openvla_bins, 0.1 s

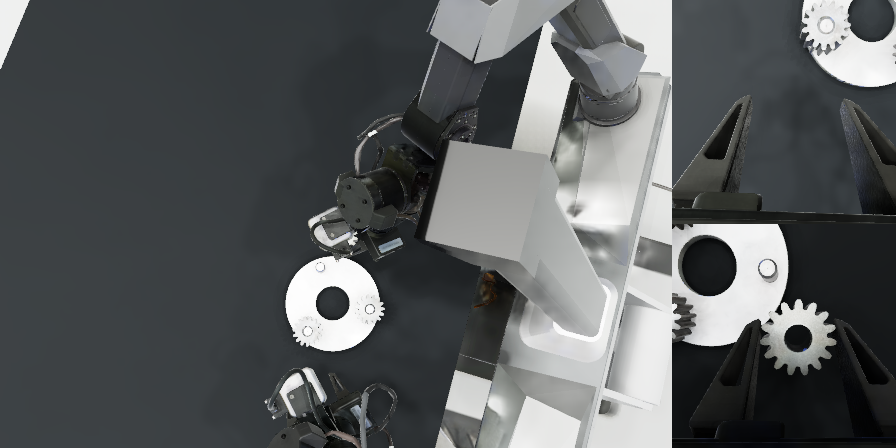R 8 18 845, -50 38 78, -45 -88 14, 42. L -30 216 785, -27 -36 89, 89 -46 8, 53. Camera 905, 0 -17 -99

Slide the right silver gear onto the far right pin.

128 131 128 129 127 126 86 128 128 128 128 128 128 146
